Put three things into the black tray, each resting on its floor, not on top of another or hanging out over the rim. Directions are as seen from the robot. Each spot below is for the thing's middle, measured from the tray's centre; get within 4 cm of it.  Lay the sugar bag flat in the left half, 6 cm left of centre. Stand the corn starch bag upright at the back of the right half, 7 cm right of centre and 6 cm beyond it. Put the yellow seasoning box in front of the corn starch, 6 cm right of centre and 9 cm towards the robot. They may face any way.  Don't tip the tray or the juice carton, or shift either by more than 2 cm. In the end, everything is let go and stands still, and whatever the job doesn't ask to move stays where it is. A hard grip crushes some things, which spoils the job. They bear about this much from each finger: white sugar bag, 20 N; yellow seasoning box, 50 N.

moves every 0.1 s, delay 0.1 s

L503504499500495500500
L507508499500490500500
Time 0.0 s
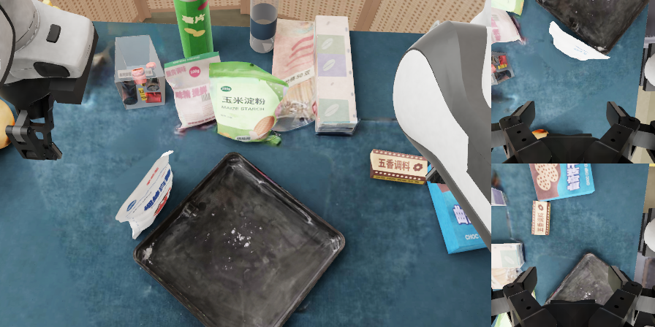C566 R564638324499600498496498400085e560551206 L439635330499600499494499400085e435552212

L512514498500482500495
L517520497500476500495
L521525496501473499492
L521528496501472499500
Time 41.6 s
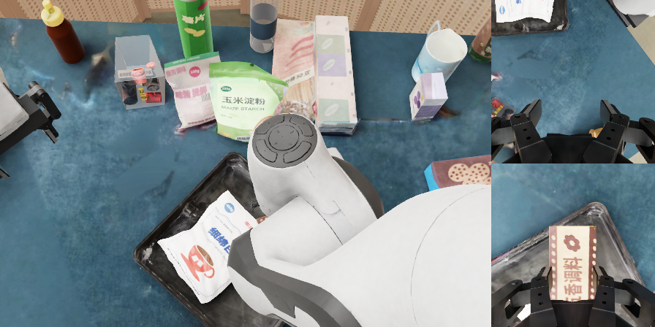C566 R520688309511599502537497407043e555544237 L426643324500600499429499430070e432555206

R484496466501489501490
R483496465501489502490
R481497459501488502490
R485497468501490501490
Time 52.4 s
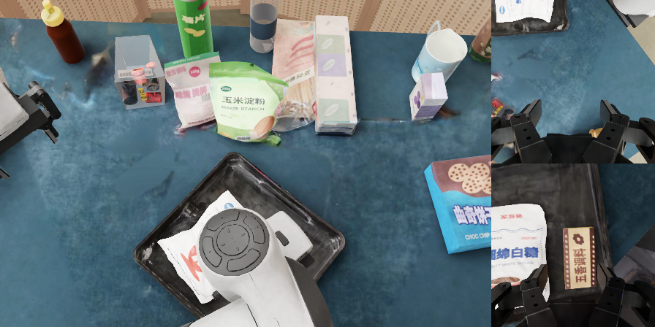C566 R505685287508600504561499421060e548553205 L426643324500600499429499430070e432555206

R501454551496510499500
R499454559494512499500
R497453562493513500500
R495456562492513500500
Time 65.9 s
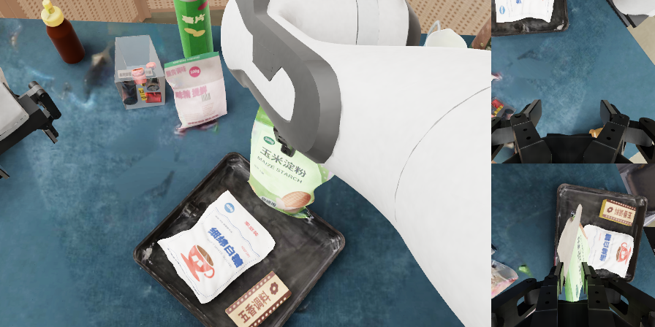C566 R522655333488597479442476422021e542546237 L426643324500600499429499429070e432555206

R515509475505509501490
R514509477505508501490
R511507484505506501490
R509507488505507501490
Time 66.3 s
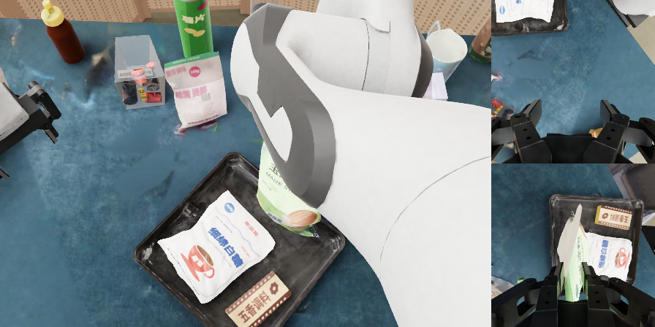C566 R524658326487597479437475426021e539547230 L426643324500600499429499429070e432555206

R507508492506507501490
R506510494506507501490
R506511495506508501490e495506482
R506509496505507501490
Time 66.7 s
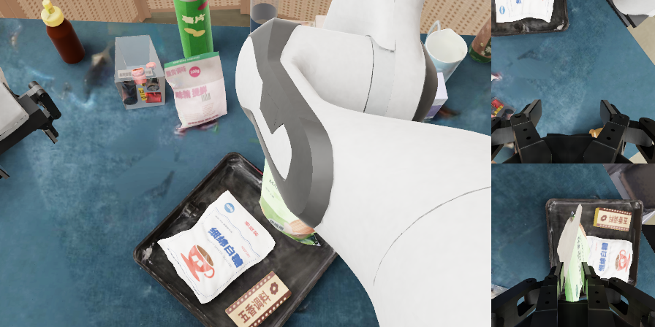C566 R525660324486597480435476428021e538548228 L426643324500600499429499429070e432555206

R505509497505507501490
R503510499505507501490
R502509500505507501490
R502507500505506501490
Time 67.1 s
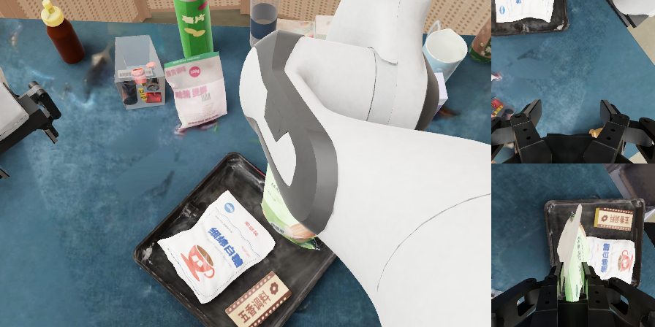C566 R526662323485597481432476431021e539548227 L426643324500600499429499429070e432555206

R502505500505505501490
R502504501505504501490
R501503501505504501490
R501503501505504501490
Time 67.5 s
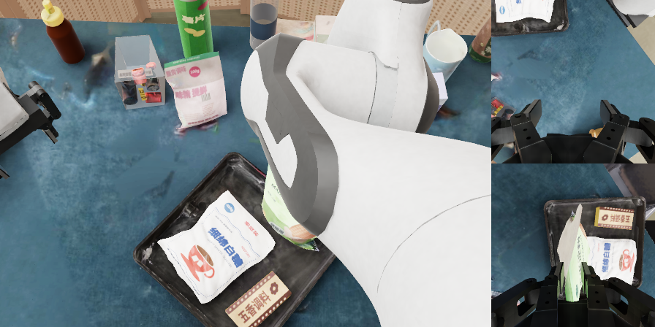C566 R526662323484597481431476432021e539548227 L426643324500600499429499429070e432555206

R503503499504503500490
R503501498503501499490
R503500498
hold
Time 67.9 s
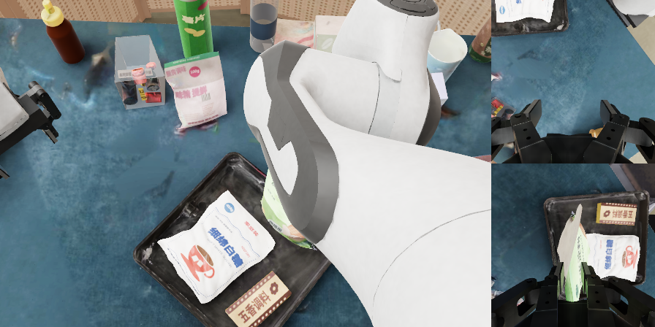C566 R527663323484598485429478433021e538549225 L426643324500600499429499429070e432555206

hold
hold
hold
hold
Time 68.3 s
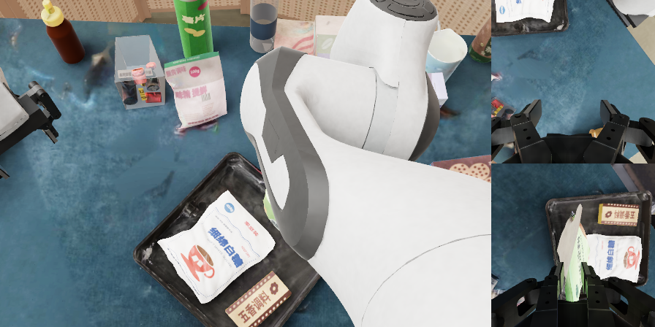C566 R527663323485598486429480433021e537549223 L426643324500600499429499429070e432555206

hold
hold
hold
hold
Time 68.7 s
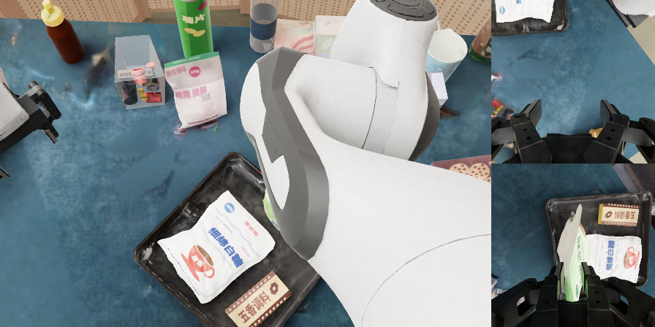C566 R527663323485598486429480432021e537549223 L426643324500600499429499429070e432555206

hold
hold
hold
hold
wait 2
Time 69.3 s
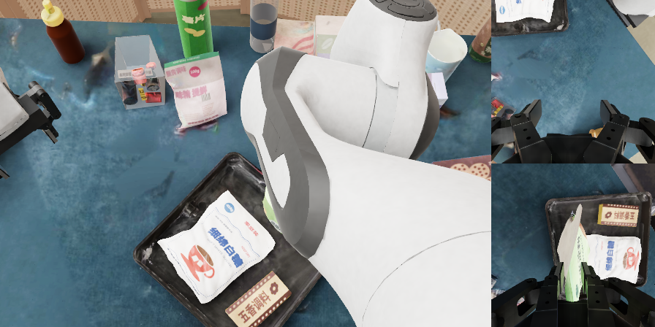C566 R527663323485598485430479432021e537549224 L426643324500600499429499429070e432555206

R499499502
R499498502
R499498502
R499498502
R499498502
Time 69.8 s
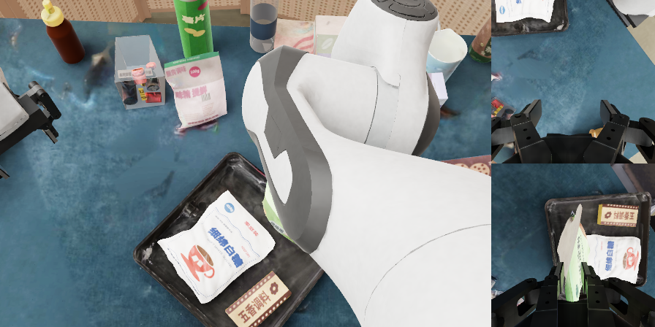C566 R527663323484598485430478432021e537549224 L426643324500600499429499429070e432555206

hold
hold
hold
hold
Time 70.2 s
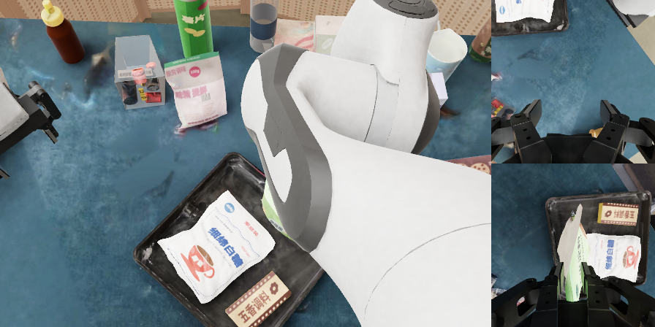C566 R526663323484598485430478432021e537549224 L426643324500600499429499429070e432555206

hold
R501503499
R501506499
R501508500
R501510500
R501512500
R501512500
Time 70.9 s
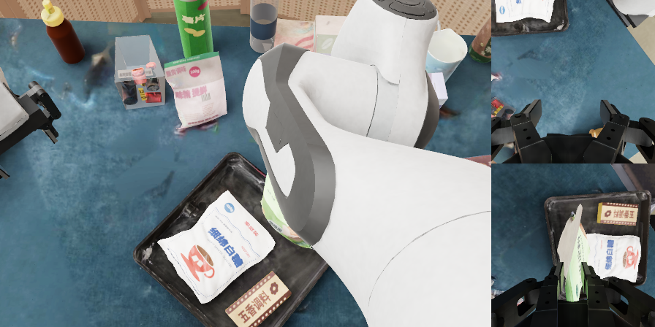C566 R526664323483597485430477433021e538548226 L426643324500600499429499429070e432555206

R501513499
R502514498
R502514498
R503514497
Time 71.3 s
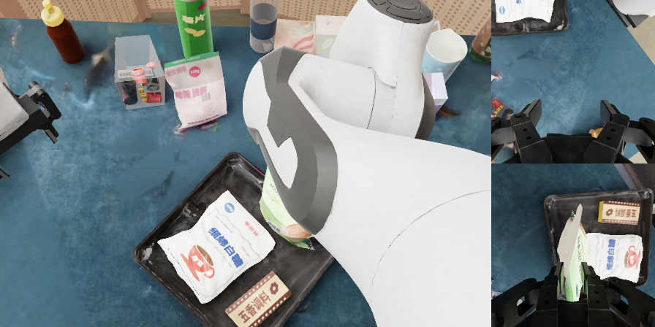C566 R526667324483597484430477433021e539548229 L426643324500600499429499429070e432555206

R503514497
R503514497
R502514497
R502514497
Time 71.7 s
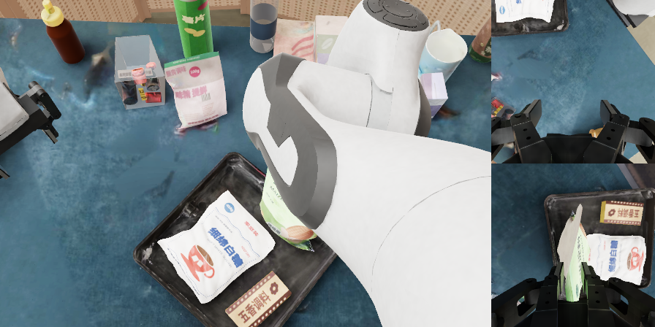C566 R526670324483597484430477433021e539547231 L426643324500600499429499429070e432555206

R502512497
R502512498
R502511498
R502511498
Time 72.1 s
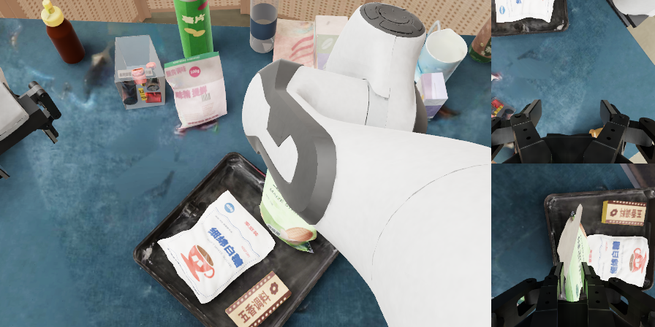C566 R526672324483597484430477433021e540547232 L426643324500600499429499429070e432555206

R502510497
R502510497
R503509497
R503507497
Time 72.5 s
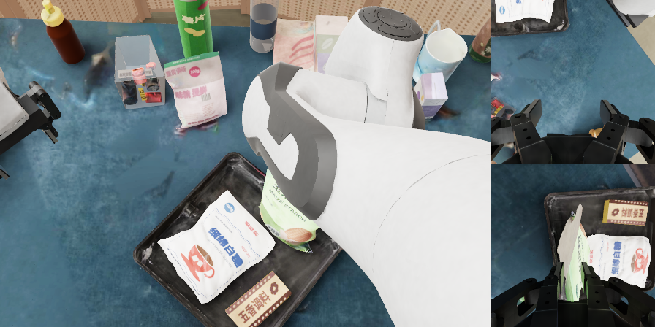C566 R526673324483597484430477433021e540546234 L426643324500600499429499429070e432555206

R503506497
R503505497
R503505497
R502505497
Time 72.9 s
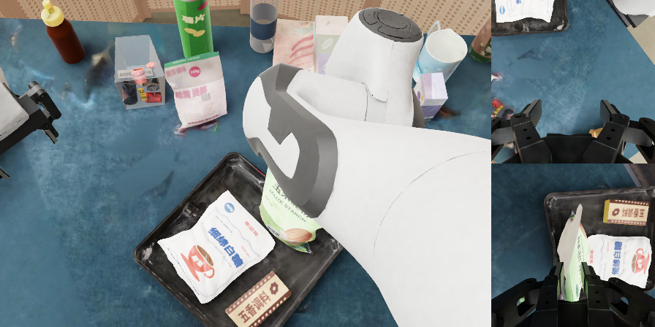C566 R526674324483597484430477433021e541546234 L426643324500600499429499429070e432555206

R502504497
R502503497
R501501498
R501500498
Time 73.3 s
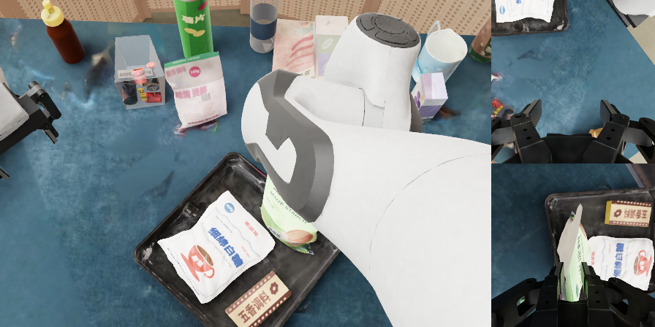C566 R526675324484597485430478432021e540546234 L426643324500600499429499429070e432555206

R501500498501500500528
R501500498501500500528
R501500498501500499528
R502500499500500499519
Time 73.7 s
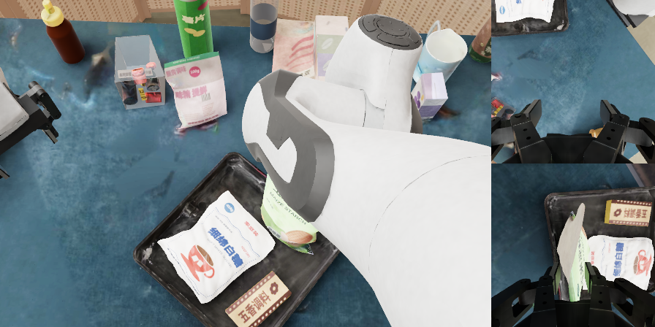C566 R526675323483597485430478432042e540547234 L426643324500600499429499429070e432555206

R501498500500500499508
R501497501
R501497501
R501498500
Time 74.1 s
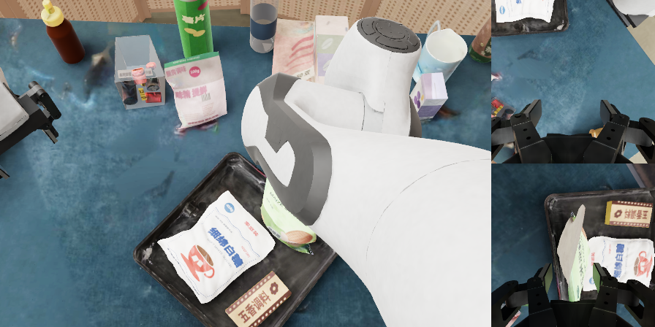C566 R526675323484598485430478432050e540547234 L426643324500600499429499429070e432555206

hold
hold
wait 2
R502490500
R503480502
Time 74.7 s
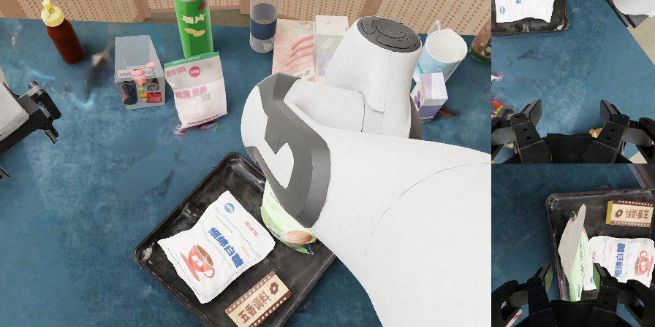C566 R526675323484598486430478432050e539547232 L426643324500600499429499429070e432555206

R506460506
R508443510
R509438512
R508440511
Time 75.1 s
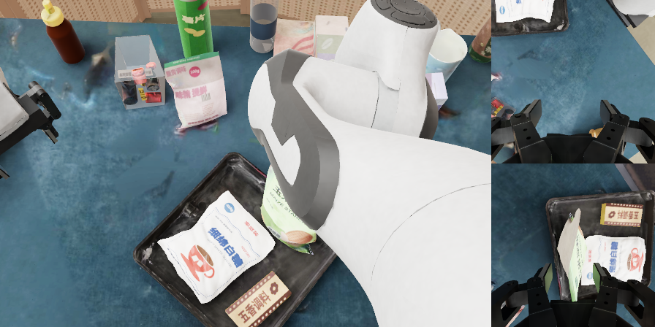C566 R528663324483597484429477433050e538548227 L426643324500600499429499429070e432555206

R507455508
R506468506
R504483504
R504492503
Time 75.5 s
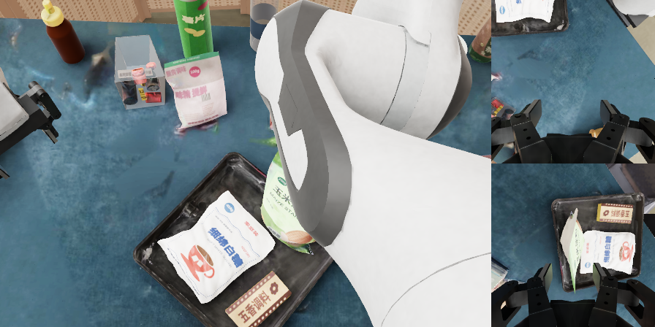C566 R529651326484598486430479432050e536550221 L426643324500600499429499429070e432555206

R503496502
R503497502
R503497502
R503497503
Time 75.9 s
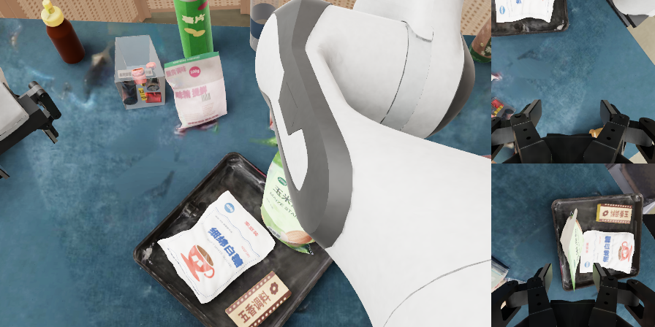C566 R530651326484598486430479432050e536550221 L426643324500600499429499429070e432555206

R502497503
R501498503
R499500502
R499501502
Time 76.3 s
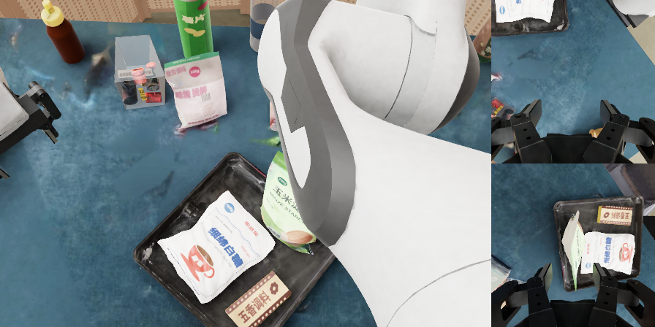C566 R531650326485598486430479432050e536550221 L426643324500600499429499429070e432555206

R498502501
R498502501
R498502501
R499502501
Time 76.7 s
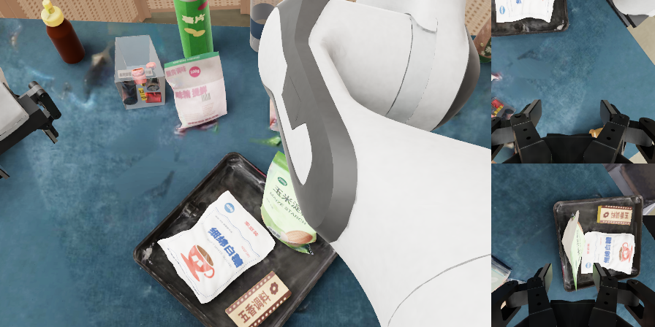C566 R530650327484598485429478433050e536550222 L426643324500600499429499429070e432555206

hold
hold
hold
hold
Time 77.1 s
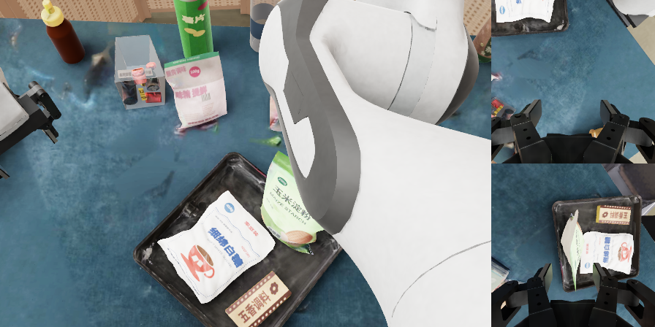C566 R530650327484597484430477433050e536550222 L426643324500600499429499429070e432555206

hold
hold
hold
hold
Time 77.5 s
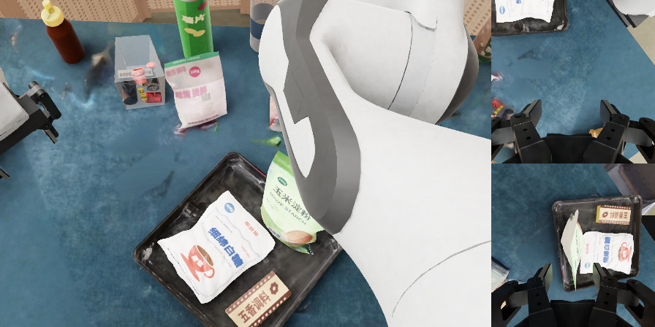C566 R530650327484597484430478433050e536550223 L426643324500600499429499429070e432555206

hold
hold
hold
hold
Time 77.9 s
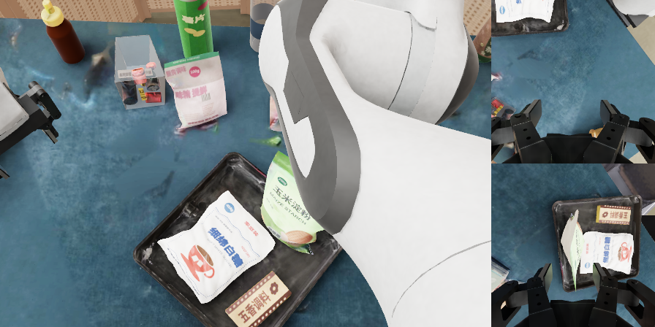C566 R530650327484597484430478433050e536550223 L426643324500600499429499429070e432555206

hold
hold
hold
hold
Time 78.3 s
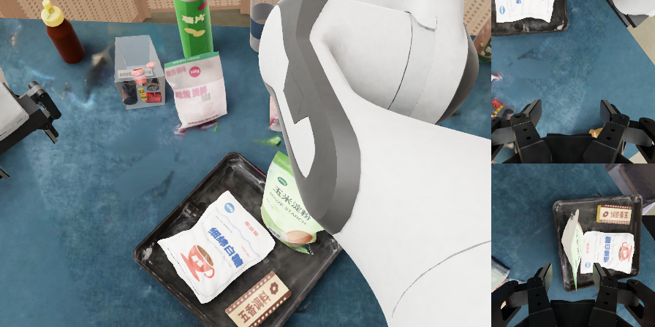C566 R530650327484598485430478432050e536550223 L426643324500600499429499429070e432555206

done
